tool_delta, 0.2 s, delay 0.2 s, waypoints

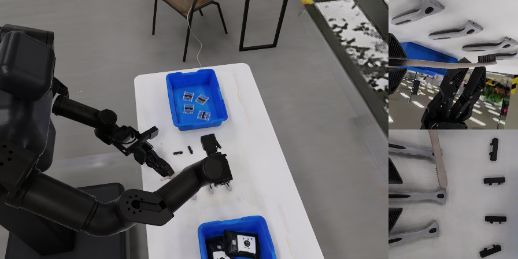R 53 1117 591, -10 93 36, 96 0 28, 29. L -96 1088 592, 78 14 -61, 24 -97 9, 10. Camera 1163, 0 81 59, 100 0 0

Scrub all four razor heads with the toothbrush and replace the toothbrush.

R495500514500500500501 L507500505500499500490
